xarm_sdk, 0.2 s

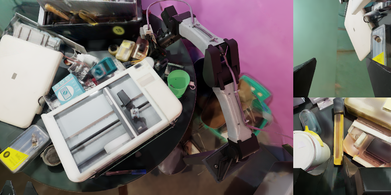R 533 -250 8, 20 81 -55, 93 -33 -15, 16. L 284 330 191, 80 -59 -12, -12 4 -99, 86. Camera 150 7 764, 28 -18 -94, -53 -85 1
right.set_servo_cartesian([533.1, -250.3, 8.0, -164.5, -55.4, 57.6])
right.set_gripper_position(152)
left.set_servo_cartesian([284.1, 329.9, 190.7, -96.9, -2.5, -126.1])
left.set_gripper_position(843)

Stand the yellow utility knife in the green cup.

right.set_servo_cartesian([537.3, -250.6, 34.9, -169.5, -57.1, 61.8])
right.set_gripper_position(0)
left.set_servo_cartesian([284.1, 329.9, 190.7, -96.9, -2.6, -126.1])
left.set_gripper_position(849)
